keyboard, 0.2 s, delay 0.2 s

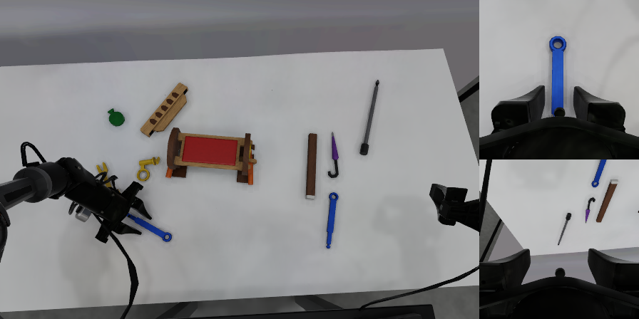R 347 474 99, 5 83 55, -99 -1 10, 78. L -238 756 89, 42 87 -28, -47 -6 -88, 35. Camera 774, 0 95 31, 100 0 0

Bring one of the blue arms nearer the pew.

R> x1 L> a1 x5
